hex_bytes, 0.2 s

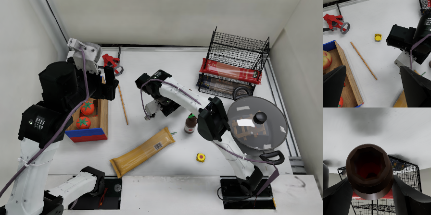R 86 864 529, 36 90 23, -52 -1 85, 50. L -173 545 409, 30 34 89, 95 -1 -32, 74. Camera 951, 1 87 49, 100 -1 0

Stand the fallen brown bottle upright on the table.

80080080080880E803E88800800800800800800244
